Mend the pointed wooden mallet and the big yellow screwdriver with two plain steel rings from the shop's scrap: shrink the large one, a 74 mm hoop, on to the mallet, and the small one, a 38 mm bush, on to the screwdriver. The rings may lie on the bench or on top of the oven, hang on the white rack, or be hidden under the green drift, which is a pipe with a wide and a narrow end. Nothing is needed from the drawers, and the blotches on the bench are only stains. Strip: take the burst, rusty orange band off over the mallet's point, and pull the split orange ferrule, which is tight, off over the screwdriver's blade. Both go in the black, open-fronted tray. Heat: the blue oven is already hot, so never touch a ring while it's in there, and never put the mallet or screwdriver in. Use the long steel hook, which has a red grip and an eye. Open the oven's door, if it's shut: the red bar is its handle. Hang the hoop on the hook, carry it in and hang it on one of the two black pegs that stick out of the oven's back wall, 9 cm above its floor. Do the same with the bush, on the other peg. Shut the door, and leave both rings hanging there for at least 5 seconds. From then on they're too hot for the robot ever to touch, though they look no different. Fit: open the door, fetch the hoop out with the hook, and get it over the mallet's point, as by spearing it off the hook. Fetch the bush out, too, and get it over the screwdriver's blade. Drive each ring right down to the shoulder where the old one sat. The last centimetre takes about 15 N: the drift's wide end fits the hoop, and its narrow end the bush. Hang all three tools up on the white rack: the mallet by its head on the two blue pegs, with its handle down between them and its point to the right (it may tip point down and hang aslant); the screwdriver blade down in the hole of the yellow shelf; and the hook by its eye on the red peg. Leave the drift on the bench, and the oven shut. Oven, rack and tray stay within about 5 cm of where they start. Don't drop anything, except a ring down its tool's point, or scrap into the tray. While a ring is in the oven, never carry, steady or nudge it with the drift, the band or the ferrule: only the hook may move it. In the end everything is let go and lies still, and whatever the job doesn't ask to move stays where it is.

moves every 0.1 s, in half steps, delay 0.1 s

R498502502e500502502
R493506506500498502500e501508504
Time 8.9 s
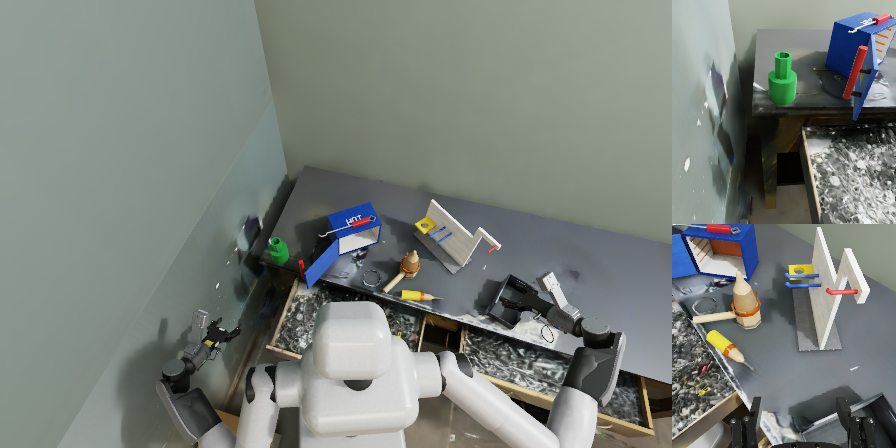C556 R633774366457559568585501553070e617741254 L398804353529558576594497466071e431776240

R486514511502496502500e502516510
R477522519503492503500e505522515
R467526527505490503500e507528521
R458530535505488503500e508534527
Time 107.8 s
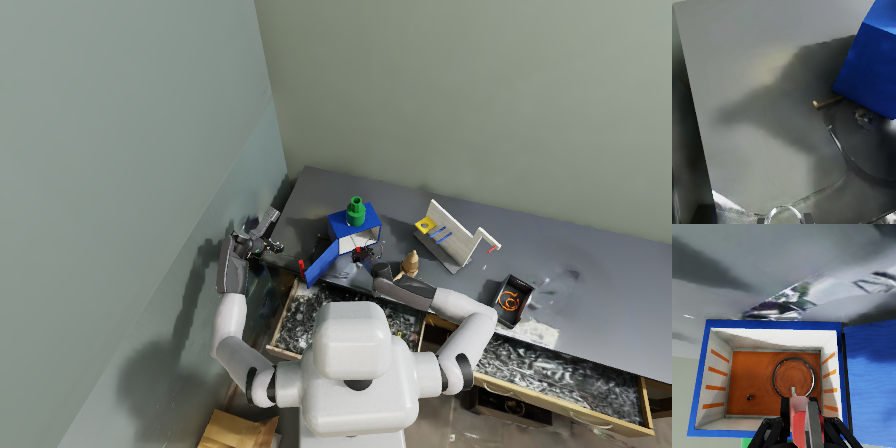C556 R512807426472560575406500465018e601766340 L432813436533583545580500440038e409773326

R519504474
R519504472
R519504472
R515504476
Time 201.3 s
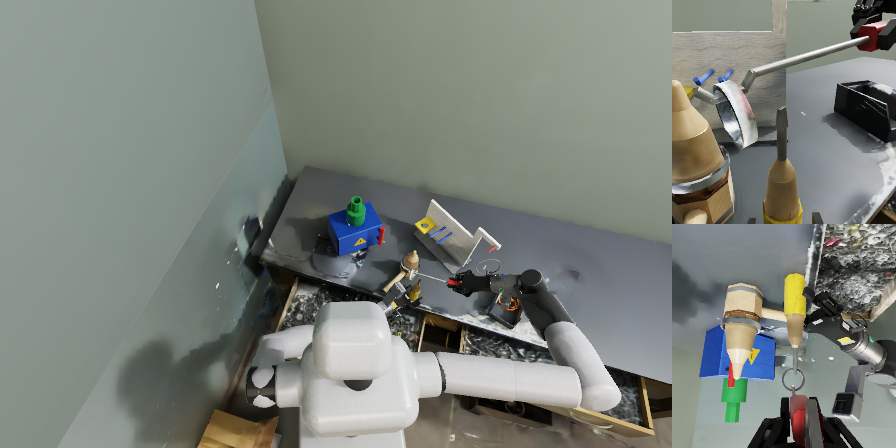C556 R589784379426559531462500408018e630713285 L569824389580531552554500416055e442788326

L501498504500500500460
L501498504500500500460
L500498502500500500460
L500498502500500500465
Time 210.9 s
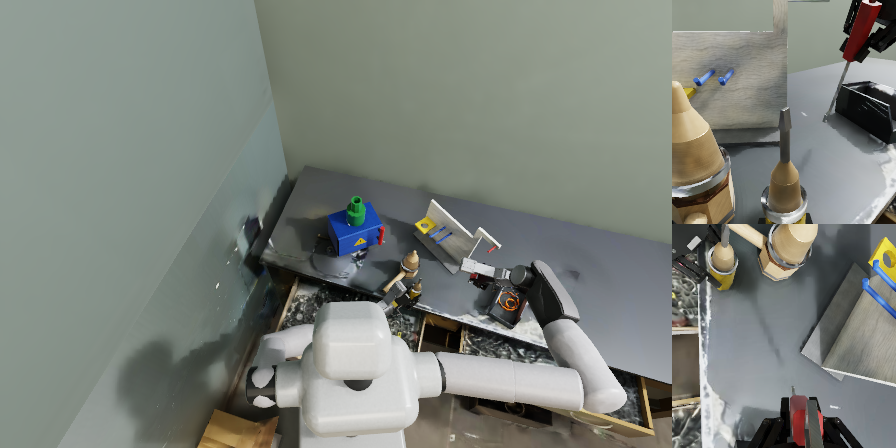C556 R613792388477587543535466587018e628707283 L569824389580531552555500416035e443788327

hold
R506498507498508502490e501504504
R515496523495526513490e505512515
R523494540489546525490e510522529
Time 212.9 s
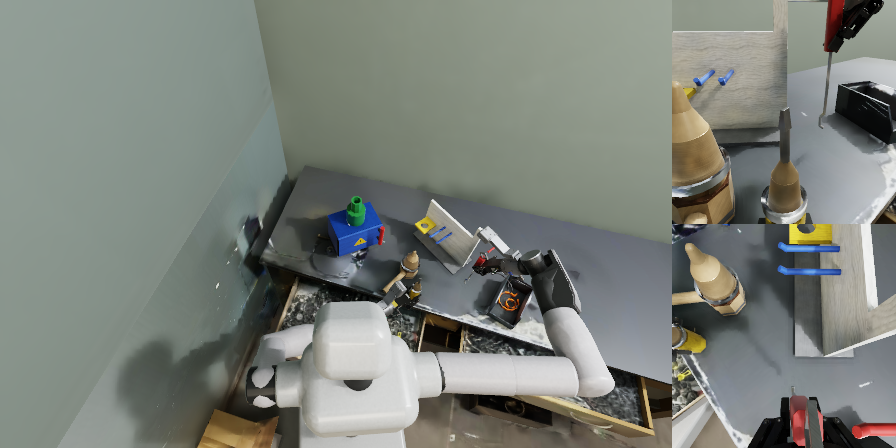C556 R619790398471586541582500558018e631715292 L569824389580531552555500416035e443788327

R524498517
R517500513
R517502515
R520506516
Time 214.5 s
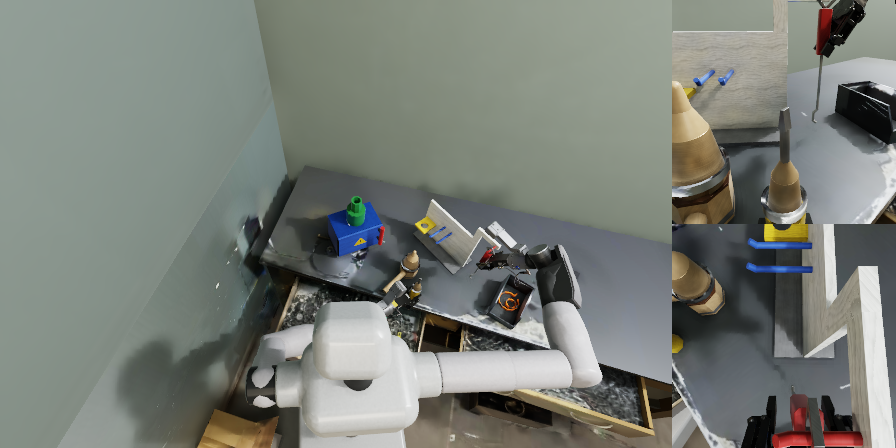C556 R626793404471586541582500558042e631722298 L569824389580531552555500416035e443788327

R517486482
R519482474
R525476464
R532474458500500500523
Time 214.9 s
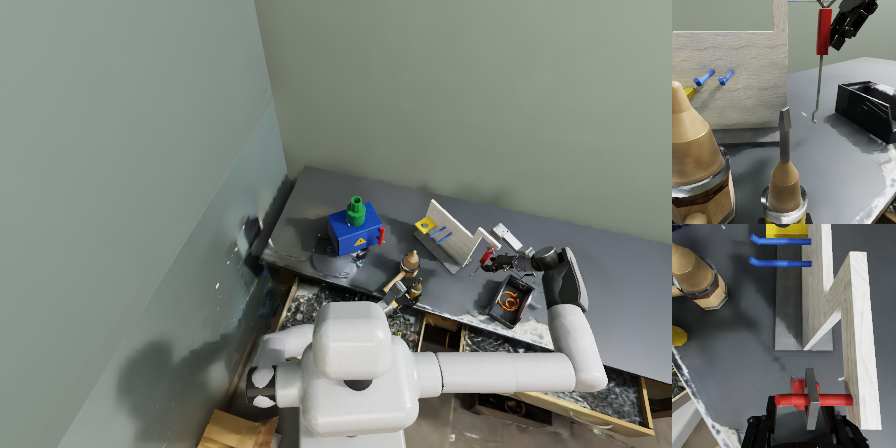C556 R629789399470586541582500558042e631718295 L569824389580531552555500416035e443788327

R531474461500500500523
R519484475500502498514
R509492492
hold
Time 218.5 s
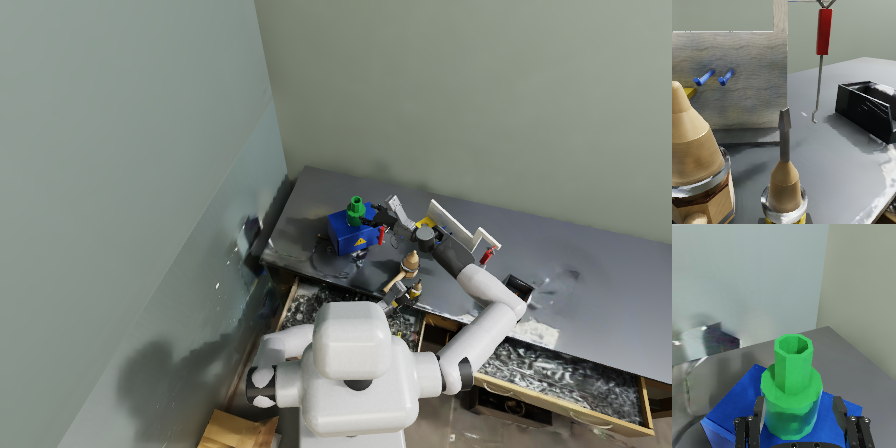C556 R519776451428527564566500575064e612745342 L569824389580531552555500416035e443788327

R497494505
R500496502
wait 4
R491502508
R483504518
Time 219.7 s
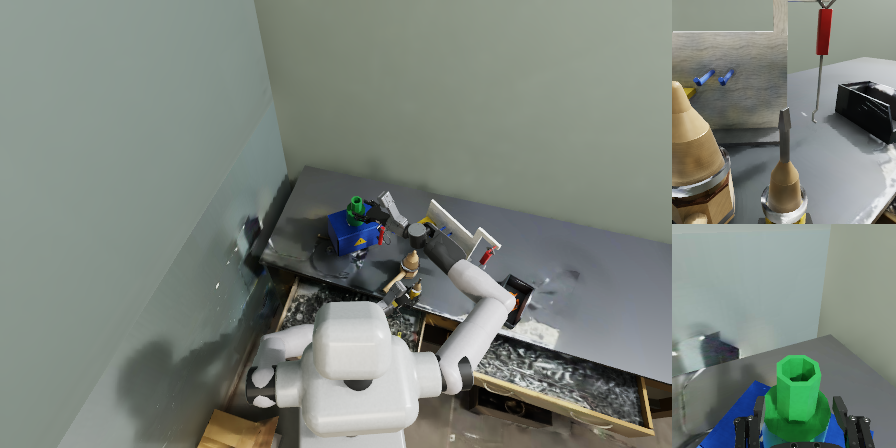C556 R513775456428525565567500574064e606747347 L569824389580531552555500416035e443788327

R484510514
R483510516
R484508512
R491506506500500498460
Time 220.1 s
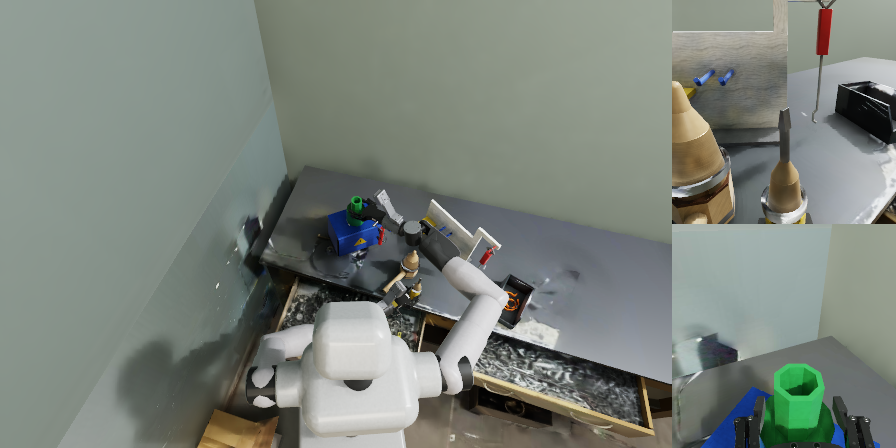C556 R510777459428525564567500574064e602748349 L569824389580531552555500416035e443788327

R498504500500500498460
R500504500500500500460
R502504500500500500461
R502504500500500500461
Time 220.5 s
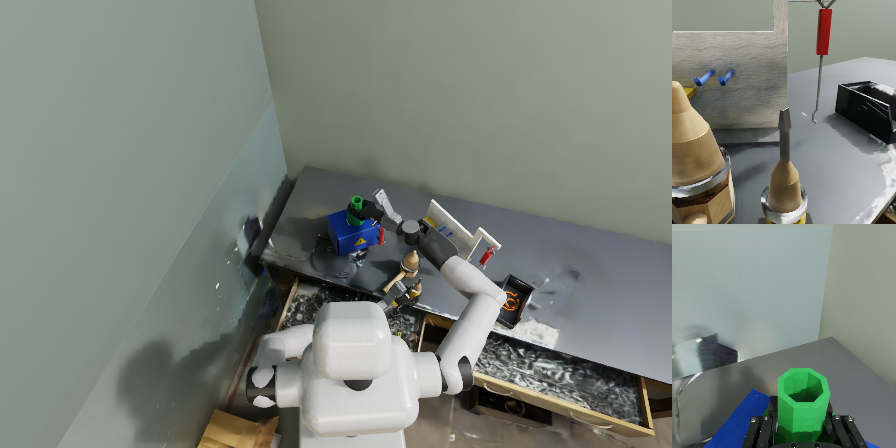C556 R509777459428525564567500574039e601748350 L569824389580531552555500416035e443788327

R502504500500500500461
R500460500
R500414500
R503420503
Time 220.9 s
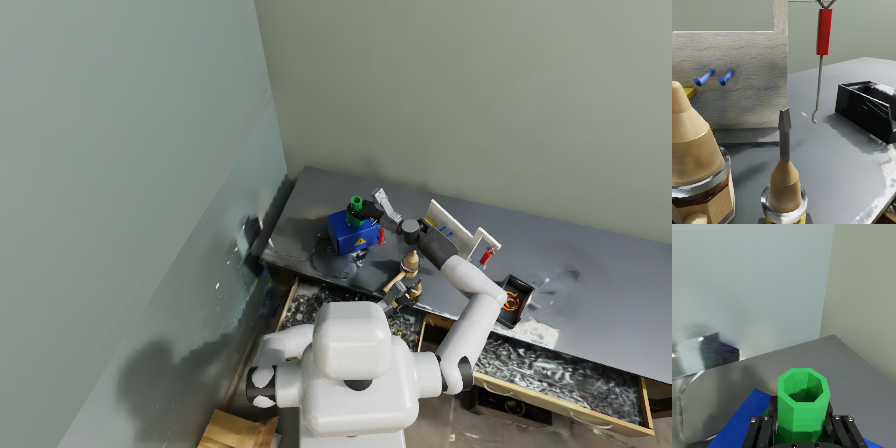C556 R508774459428527564566501575039e602747350 L569824389580531552555500416035e443788327

R508458507
R509496502
R506498501
hold
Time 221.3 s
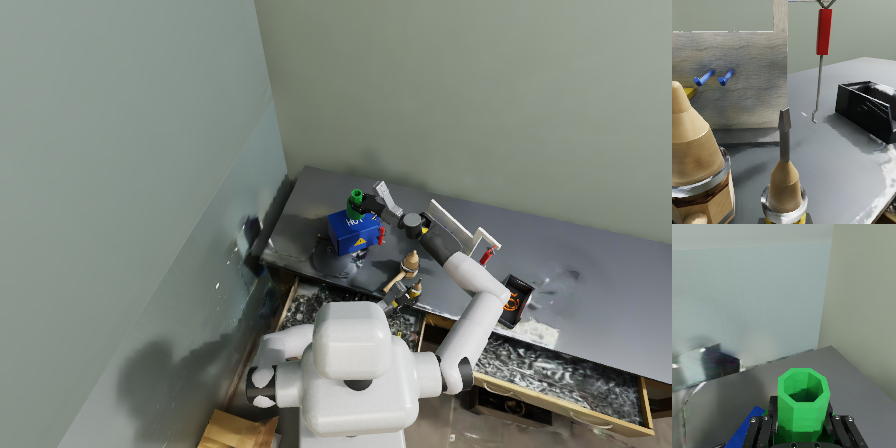C556 R509766459428526564567500575039e603744350 L569824389580531552555500416035e443788327

hold
R511498496e509494494
R537496482502496498490e528484480
R569494461503490495490e553470460
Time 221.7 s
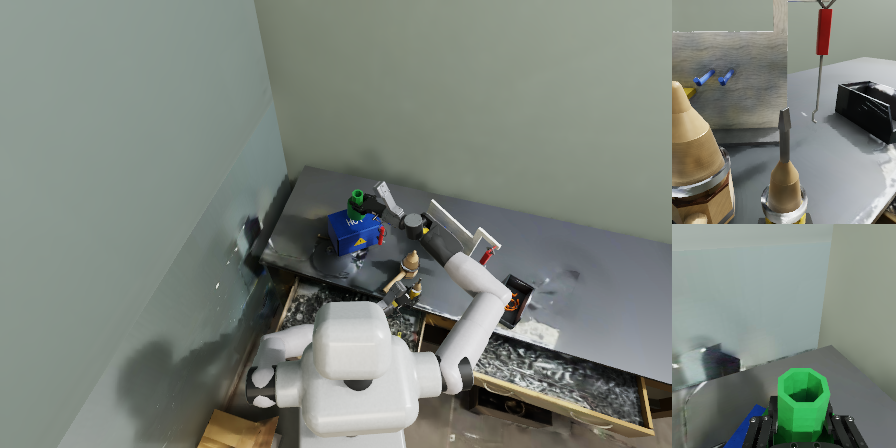C556 R510766458427526564566500575039e605743348 L569824389580531552555500416035e443788327

R600494442503488495490e571458438
R615496425501488496490e577454420
R615498414500488498490e571458411
R600496413498490500490e559464412
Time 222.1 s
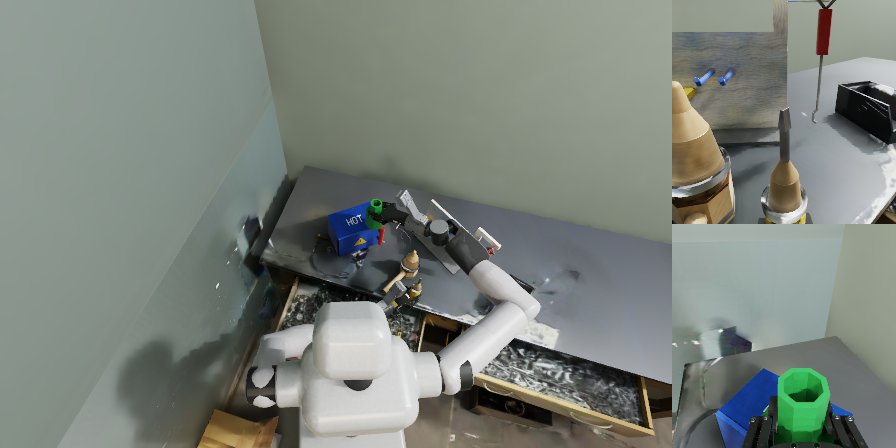C556 R528765444422526557558498581039e617736337 L569824389580531552555500416035e443788327

R580498426497494503490e543474425
R549496451e526484449
R521498481e510494479
R503498495
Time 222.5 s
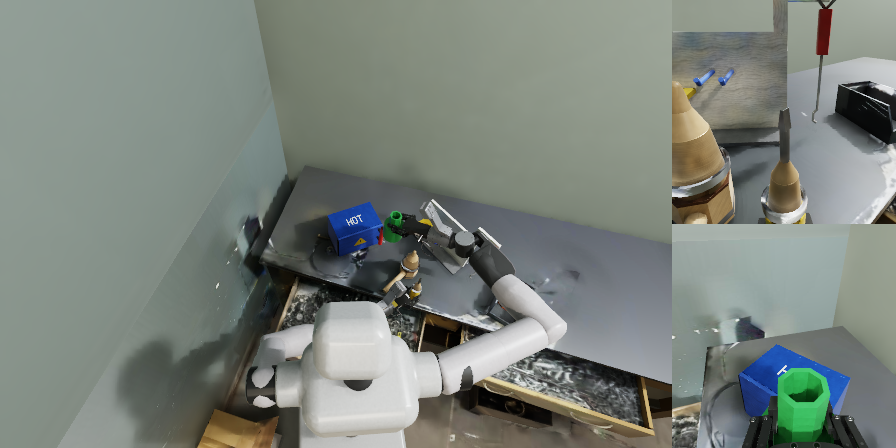C556 R542765432420527553555501583039e626731324 L569824389580531552555500416035e443788327

hold
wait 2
R525502482500498500490e508498480
R585510445500496502490e523492434
R631520415e531486397
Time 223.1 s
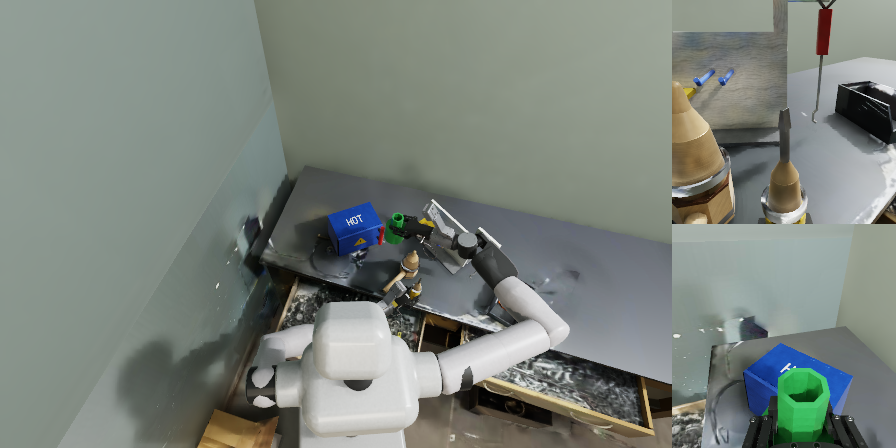C556 R546765428418525551553500585039e627731320 L569824389580531552555500416035e443788327

R616524422500502498490e523486407
R555514460e509492455
R510504490
hold
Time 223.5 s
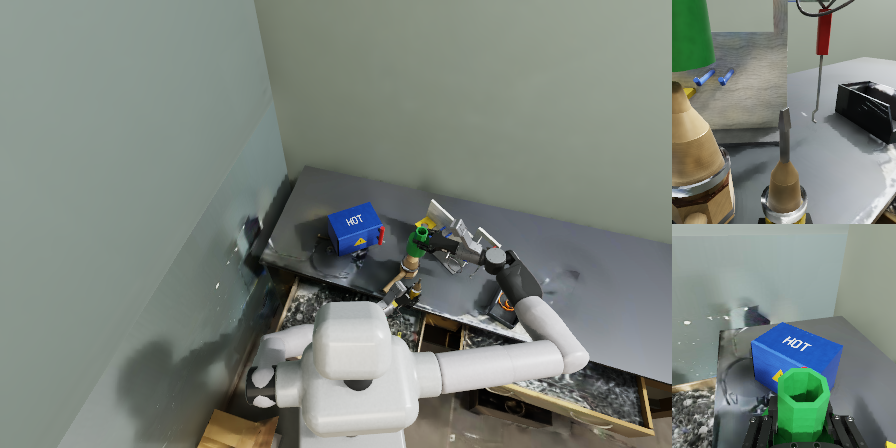C556 R563768417418526551553500585039e631729307 L569824389580531552555500416035e443788327

hold
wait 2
R500514500
R500526500
R498534500
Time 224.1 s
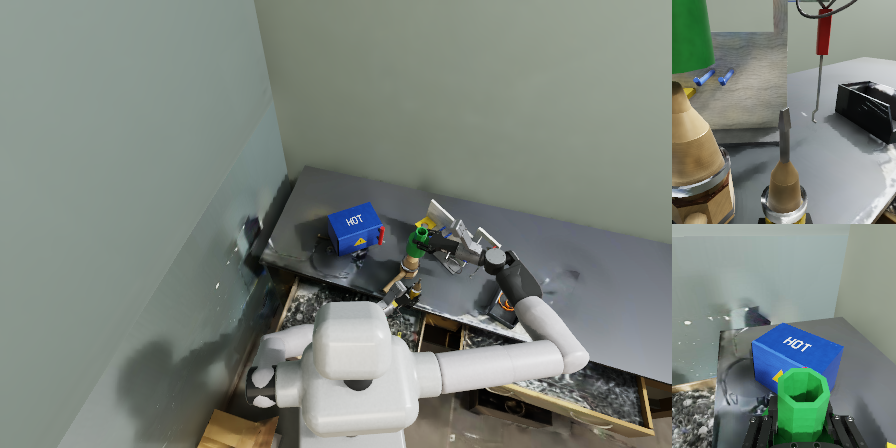C556 R563769417418525551553500585039e631729307 L569824389580531552555500416035e443788327

R496534501
R498534500
R498536500
R498536500
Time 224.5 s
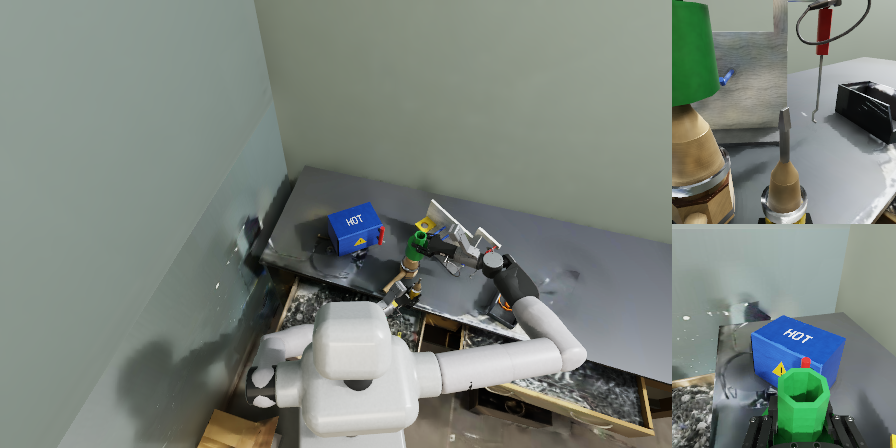C556 R563775417418525551553500585039e630730309 L569824389580531552555500416035e443788327

R496534501
R496524501
R496524501
R498530500
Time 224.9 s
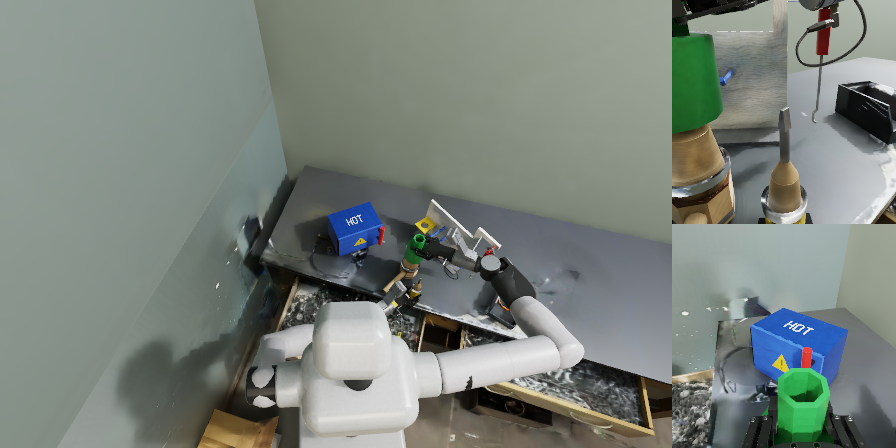C556 R563780417418525551553500585039e630731311 L569824389580531552555500416035e443788327

R498536500
R498536500
R496534501
R496534501
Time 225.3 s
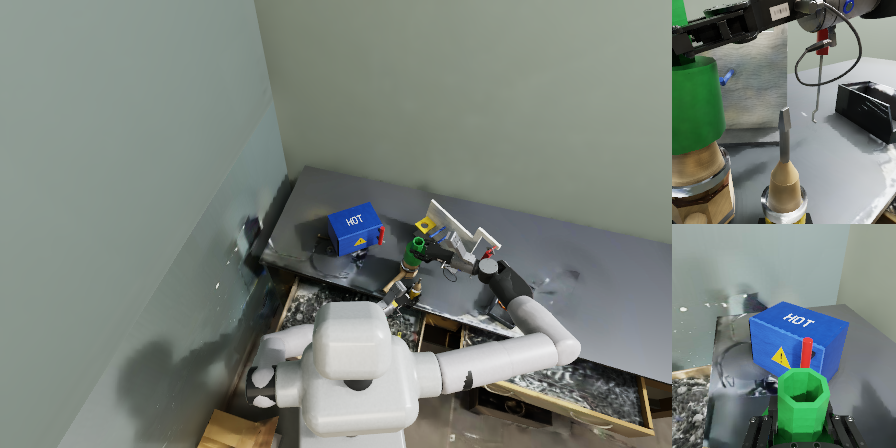C556 R563785417418525551553500585039e629732313 L569824389580531552555500416035e443788327

R496534501
R498532500
R498526498
R498522498
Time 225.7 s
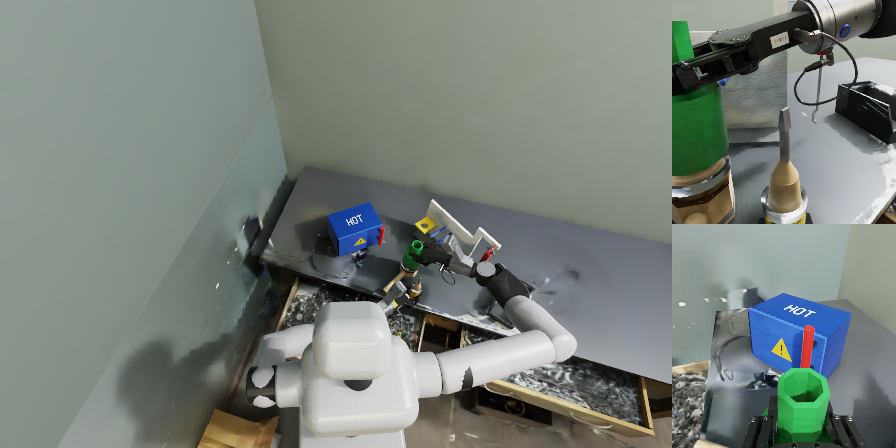C556 R563791417418525551553500585039e629733315 L569824389580531552555500416035e443788327

R500522500
R500522500498500498490
R498514500
R500514498
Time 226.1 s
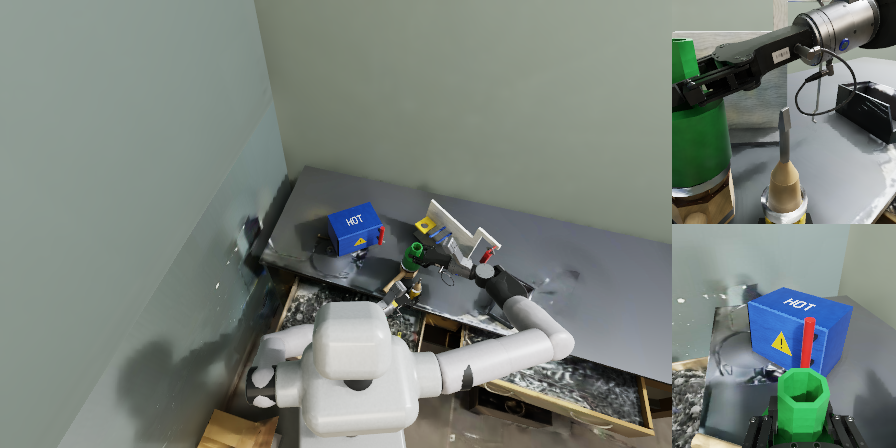C556 R563794417418526551553500585039e628734316 L569824389580531552555500416035e443788327

R502518498
R502520498497500497490
R502520498
R502522498
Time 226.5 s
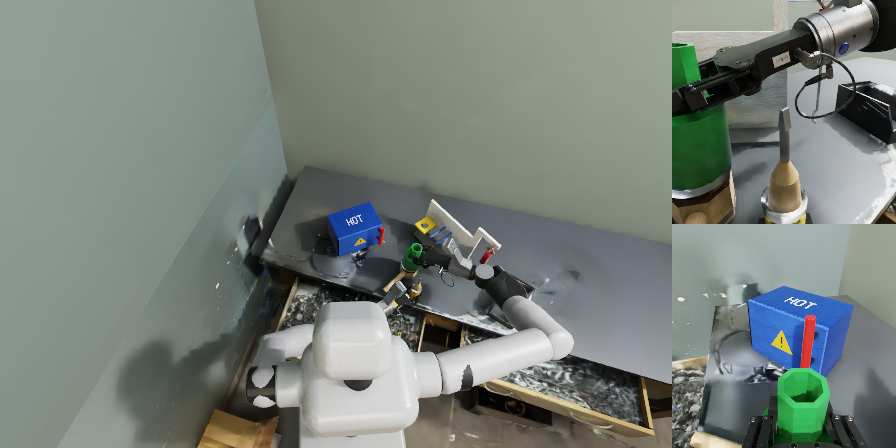C556 R563795417418526551553499585039e628734317 L569824389580531552555500416035e443788327

R502524498
R503528497
R505530495495502497490
R505532495495502497490
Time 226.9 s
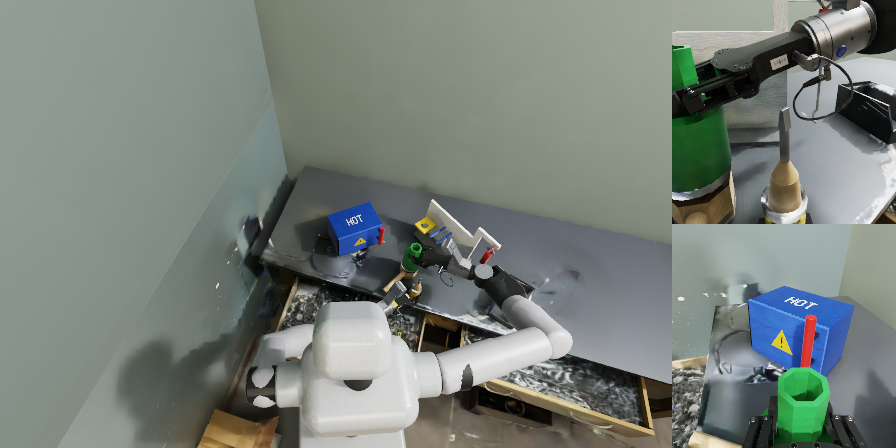C556 R563796417418526551553499585039e628735317 L569824389580531552555500416035e443788327

R505526495
R503526495
R505530495495500497490
R505532495493500495490
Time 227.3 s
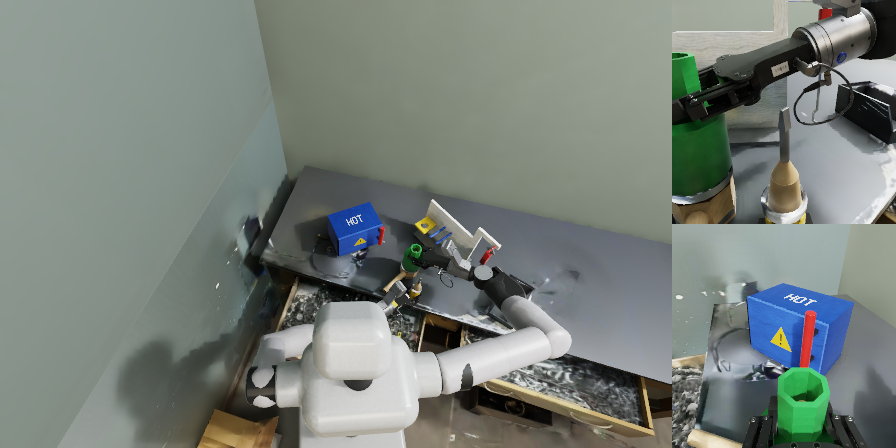C556 R563797417418525551553498585039e628735318 L569824389580531552555500416035e443788327

R505536493493500495490
R505536493493500495490
R507536492493502495490
R506536491491502496490
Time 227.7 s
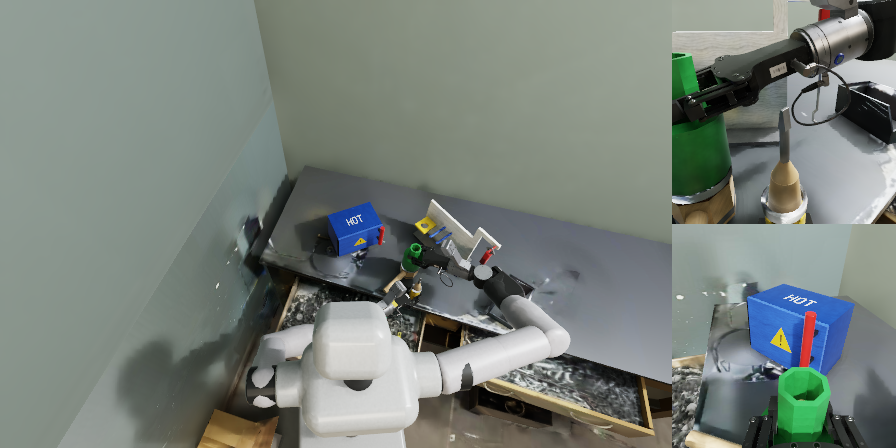C556 R563797417418525551552498585039e627736318 L569824389580531552555500416035e443788327

R506536491491502496490
R506536491491502496490
R506536491493500495490
R506536491493500495490
R506536491491502496490
R506536491491502496490
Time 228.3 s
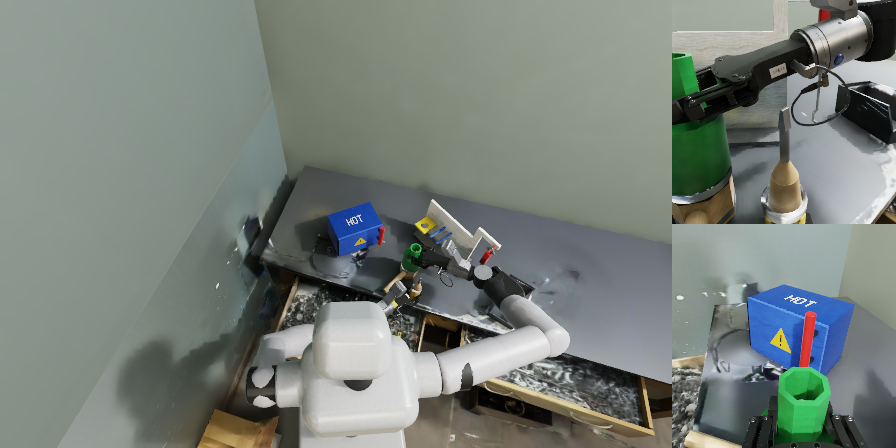C556 R563797417418524551552498585039e627736319 L569824389580531552555500416035e443788327

R506536491491502496490
R503514495495500497490
R500494500500500500490
R500468500
R502444500
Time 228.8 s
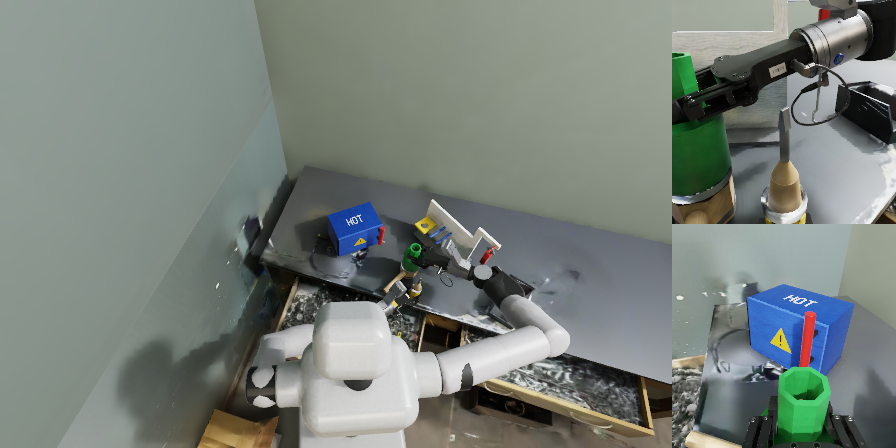C556 R563797417418525551552499585039e628735318 L569824389580531552555500416035e443788327

R500406502
R502388502
R503374503
R503374503
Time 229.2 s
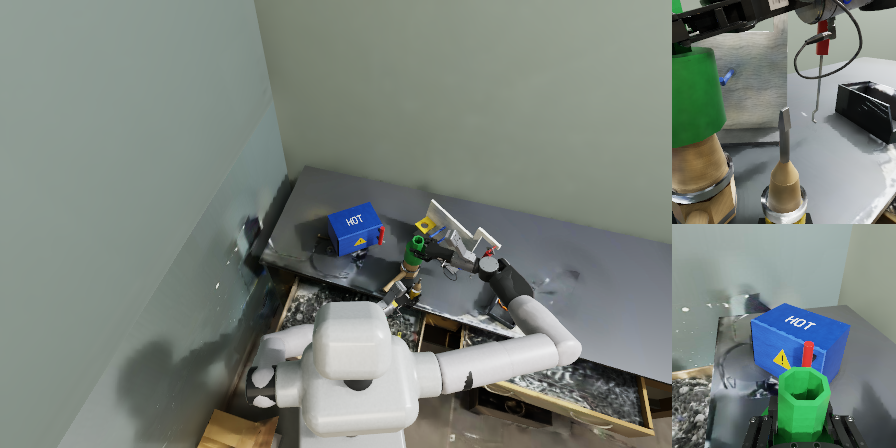C556 R563780417418526551552500585039e630731311 L569824389580531552555500416035e443788327

R501420504
R501466504
hold
hold
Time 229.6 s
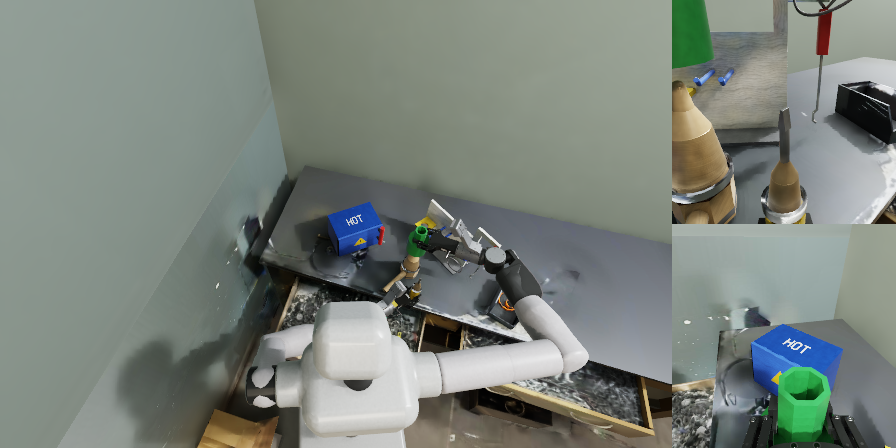C556 R563767417418525551552498585039e631729307 L569824389580531552555500416035e443788327

hold
R505500503503500497490e500500498
R512502510512504491490e501500496
R522504518523508485490e500500492
R527500521535508480490e502500489
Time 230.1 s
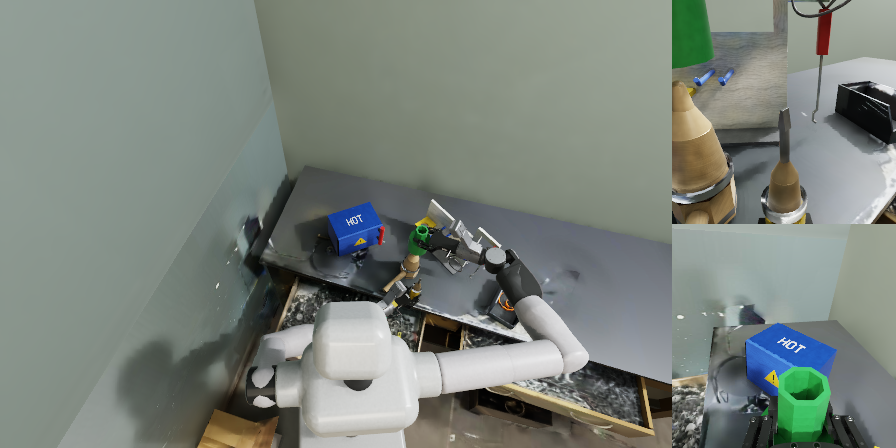C556 R564767419420525554553490584039e631729307 L569824389580531552555500416035e443788327

R529492520544506476490e501500487
R525480513550504475490e503500485
R516468501553500479490e503498483
R503460485554494483490e503496483
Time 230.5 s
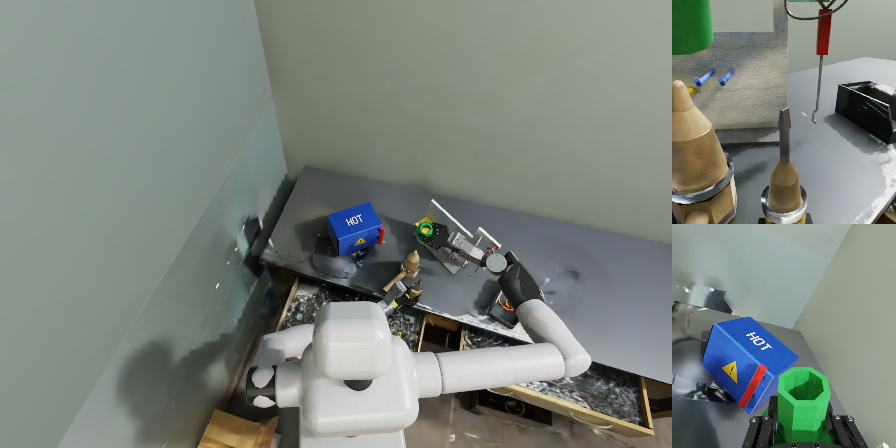C556 R569764422425518564551453572039e631728304 L569824389580531552555500416035e443788327

R491458469554488484490e501494485
R480456453549484488490e501492485
R475464442541480491490e501490487
R473468438534476497490e500488492
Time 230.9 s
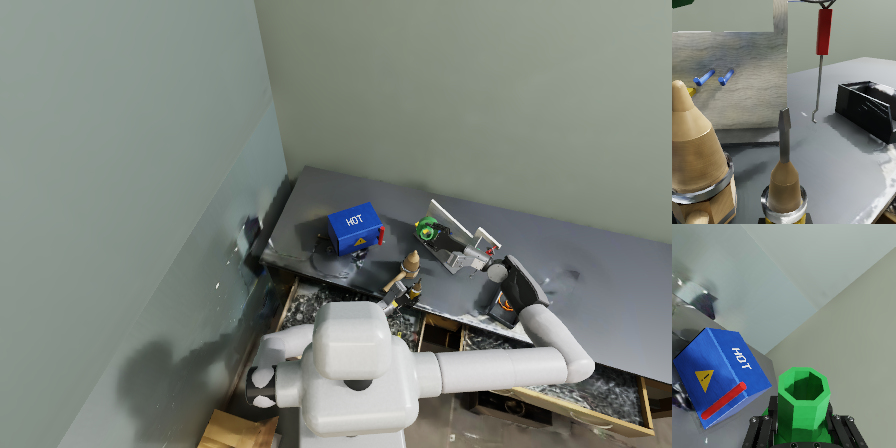C556 R566755415420502560538424553039e631727301 L569824389580531552555500416035e443788327

R475478442524478499490e501488496
R484488454516484499490e499488496
R492498471508490498490e500490498
R498504488e500494500
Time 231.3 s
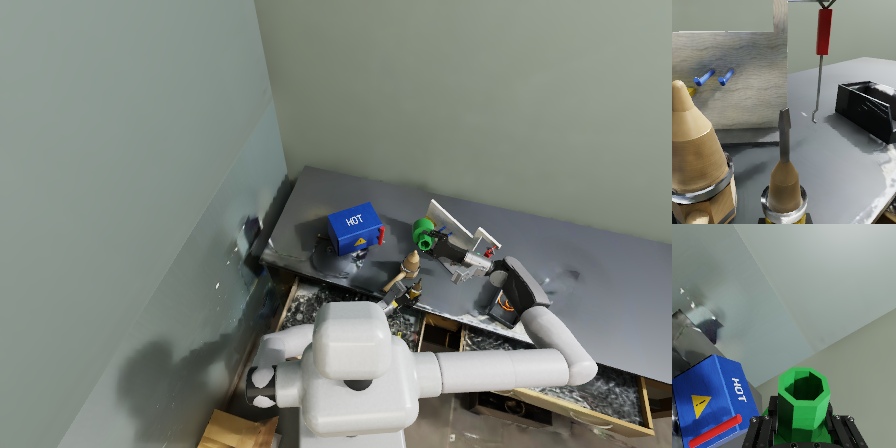C556 R561750404412494547529415544039e632726300 L569824389580531552555500416035e443788327

R500504498
hold
hold
hold
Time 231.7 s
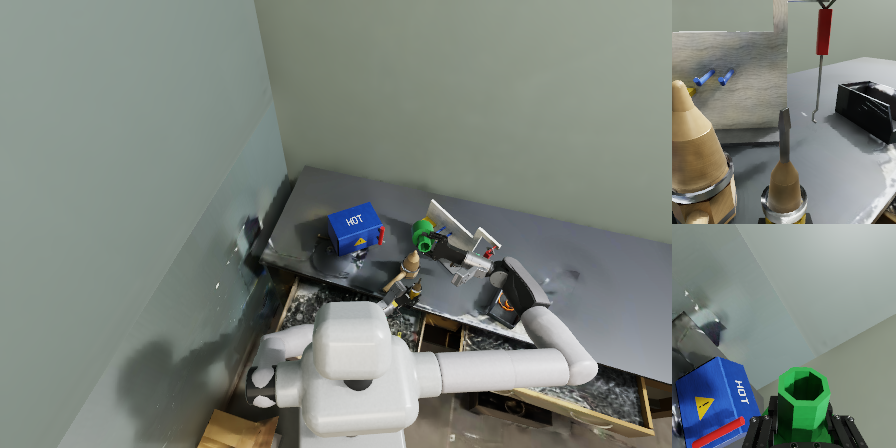C556 R561750403412494546528415544039e632726300 L569824389580531552555500416035e443788327

R500502502e500500500
R502510508500504498490e500500500
R503524516500508492490e500502502
R503536524501510487490e499504506
R506546529501512484490e500508508
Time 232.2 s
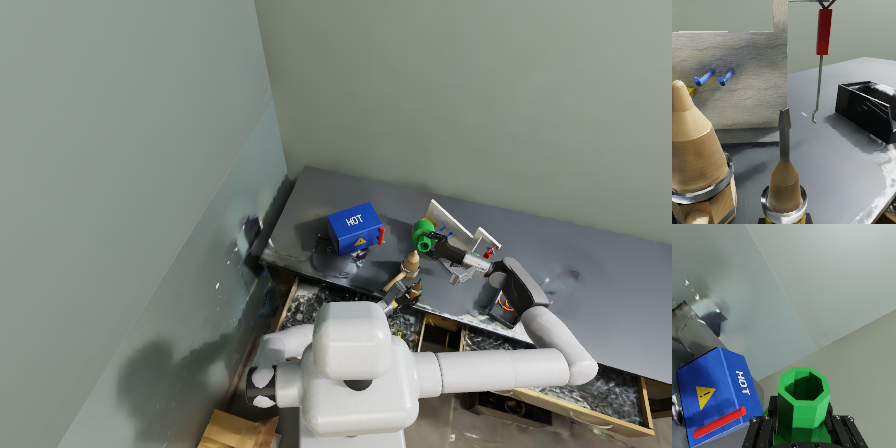C556 R562754405413498550526413542039e632726300 L569824389580531552555500416035e443788327

R507554535502514481490e499510513
R513558540508516478490e499512513
R518562545511518475490e499516515
R524560548513520473490e499516513
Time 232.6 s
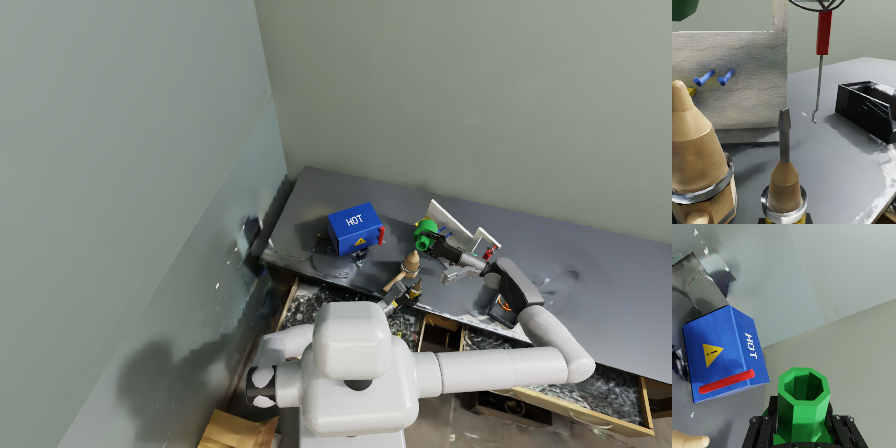C556 R565765413420509560516408536039e631728302 L569824389580531552555500416035e443788327

R528556547519520472490e498520511
R530544547526520470490e498522509
R531538542530520469490e497526507
R532530536534518468490e498528502
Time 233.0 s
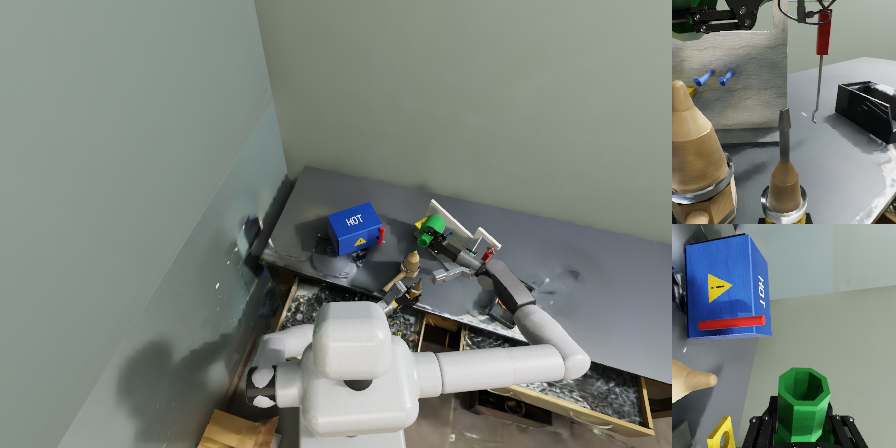C556 R572774424434515574498402518039e631731304 L569824389580531552555500416035e443788327

R532522528538516467490e498530500
R528510519542512469490e497530497
R520498506546508468490e497530495
R511488496550506467490e496528491
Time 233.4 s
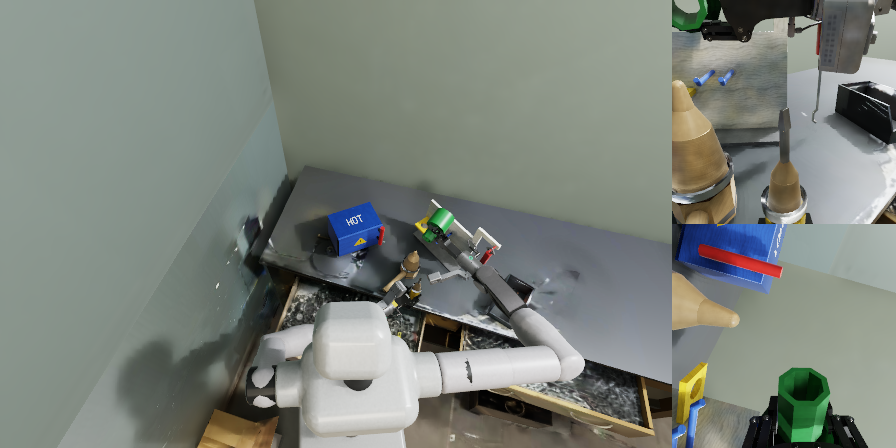C556 R579775429444505583473405487039e631736304 L569824389580531552555500416035e443788327

R502482481553502468490e498528488
R495482468551498469490e497526486
R487482456551494469490e497524484
R480486443551490469490e496524482
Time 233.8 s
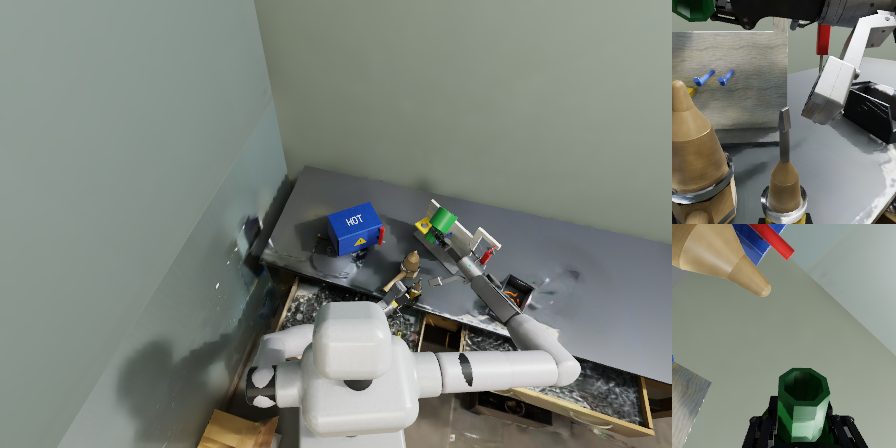C556 R578769425443486581451427452039e630740302 L569824389580531552555500416035e443788327

R476494434547488470490e496522480
R473502428545486470490e497518478
R472510424541484473490e498518480
R474516424535484474490e497516478
